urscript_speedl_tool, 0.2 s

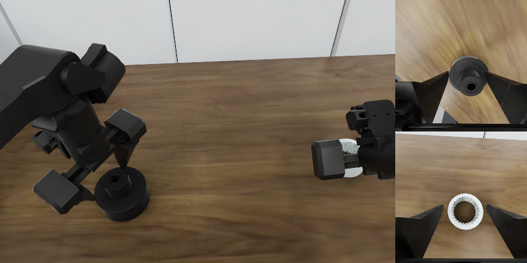R 247 497 344, -6 76 64, 100 0 9, 86. L -190 468 287, -3 100 2, 57 0 82, 71. Camera 534, -5 77 63, 100 7 0

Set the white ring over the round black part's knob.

speedl(in_tool([-0.013, 0.001, 0.016, 0.00, 0.00, 0.00]), a=5) # right
rq_move(0) # right
speedl(in_tool([0.033, -0.013, 0.005, 0.00, -0.52, -0.49]), a=5) # left
rq_move(42) # left
